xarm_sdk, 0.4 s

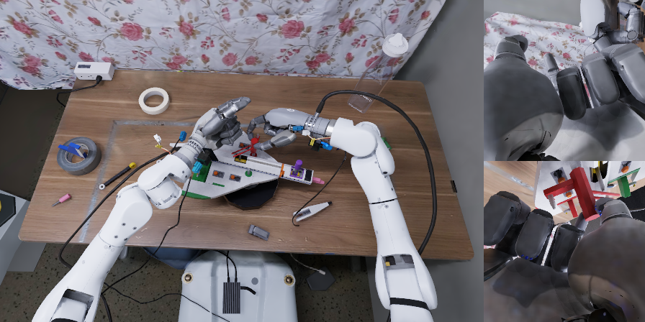R 546 -28 241, -31 64 -70, -90 -43 0, 14, tips -35 -155 230, -33 -178 232, -13 -144 135, 8 -147 132, 28 -154 129. L 576 -3 381, 16 -89 42, 71 -20 -68, 28, tips -60 147 225, -59 183 225, -25 147 126, -5 154 128, 13 161 121. Camera 149 4 947, 43 0 -90, 2 -100 1
right.set_servo_cartesian([545.6, -28.1, 240.8, 179.7, 45.4, -64.8])
right.set_gripper_position(130)
right.move_thumb(-35.1, -155.1, 229.8)
right.move_index(-33.2, -177.7, 231.7)
right.move_middle(-13.0, -144.2, 134.9)
right.move_ring(7.9, -146.9, 131.7)
right.move_little(28.5, -154.0, 128.9)
left.set_servo_cartesian([575.9, -2.6, 380.5, -58.1, 37.0, -149.5])
left.set_gripper_position(246)
left.move_thumb(-59.8, 146.8, 224.5)
left.move_index(-59.4, 183.4, 225.0)
left.move_middle(-24.8, 147.1, 125.9)
left.move_ring(-5.4, 153.7, 128.3)
left.move_little(12.7, 160.8, 120.6)

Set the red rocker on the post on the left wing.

right.set_servo_cartesian([546.0, -28.3, 233.3, 179.6, 45.4, -64.9])
right.set_gripper_position(0)
right.move_thumb(-35.2, -155.0, 229.8)
right.move_index(-33.1, -177.5, 231.6)
left.set_servo_cartesian([576.0, -2.7, 380.3, -58.1, 37.0, -149.5])
left.set_gripper_position(267)
left.move_index(-59.3, 183.2, 225.0)
